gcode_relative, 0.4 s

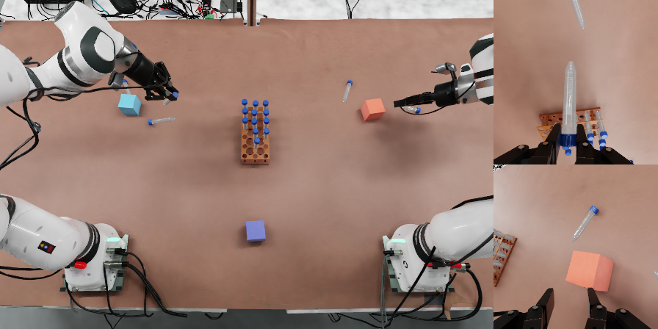R 477 -518 129, 20 68 -71, 38 -72 -58, 42. L 448 264 236, -4 -48 -87, 99 -16 5, 21. Camera -91 18 1045, 35 1 -94, 0 -100 -1

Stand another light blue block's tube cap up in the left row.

T1 G91 G1 X9.7 Y-47.0 Z-11.9 A-2.2 B-7.9 C7.5 S41.7
T2 G91 G1 X-15.3 Y-49.0 Z-5.8 A-7.5 B2.1 C1.8 S0.0
